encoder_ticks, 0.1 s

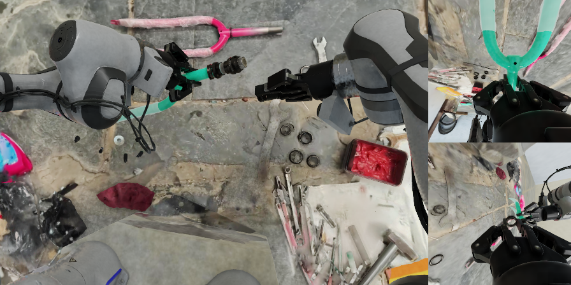R joints -54 41 36 -115 26 114 -39, 492 -169 255, -19 82 -54, 7 56 82, 34. L joints 46 39 -52 -139 10 172 66, 512 5 221, 13 -47 -87, 96 27 0, 26. Camera 325 -149 993, 5 10 -99, 17 -98 -9
1433,2518,2462,738,2340,3344,1603,34,2569,2494,1459,466,2165,4007,2800,26

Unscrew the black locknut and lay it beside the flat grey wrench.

1463,2456,2426,643,2335,3444,1715,0,2570,2493,1458,461,2169,4008,2805,0
